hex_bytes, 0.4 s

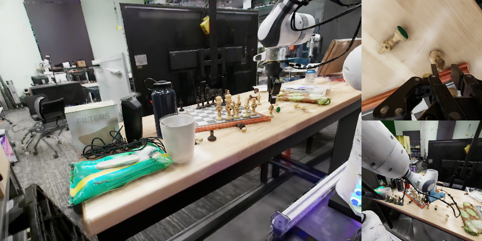R 389 194 765, 0 100 0, -21 0 -98, 27. Camera 273, -3 31 95, 100 9 0

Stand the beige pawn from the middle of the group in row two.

7FF804817800800800AF1
